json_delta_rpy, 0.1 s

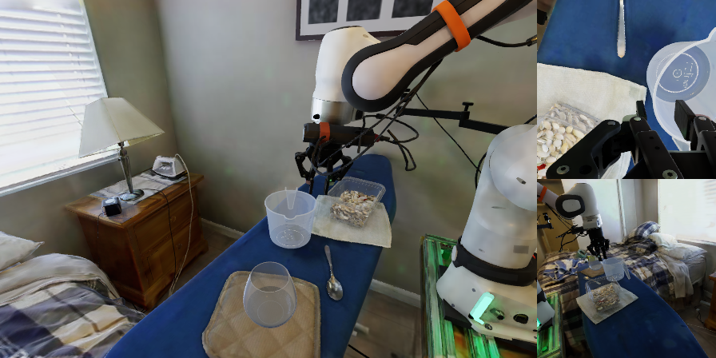R 370 23 149, 7 -1 -100, 92 38 6, 33. Camera 212 596 438, 42 -81 -41, -89 -46 0

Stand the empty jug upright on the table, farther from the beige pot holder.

{"arm": {"position": {"x": 0.2, "y": -0.2, "z": -3.3}, "grip": 0.38}}
